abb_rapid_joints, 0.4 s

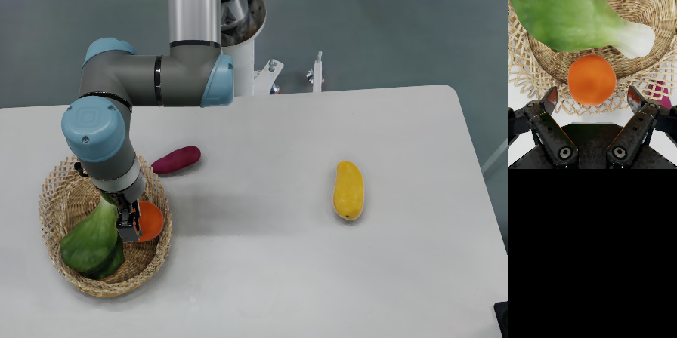R joints 114 -112 -99 -59 89 84, 601 115 98, 0 0 -100, -87 -49 0, 88. Camera 845 447 956, -42 -17 -89, -39 92 1
MoveAbsJ [113.6,-111.6,-98.6,-59.4,89.5,83.9], vmax, fine, tool0;
g_MoveTo 88.0;

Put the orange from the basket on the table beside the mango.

MoveAbsJ [113.7,-114.1,-100.3,-55.4,89.5,84.0], vmax, fine, tool0;
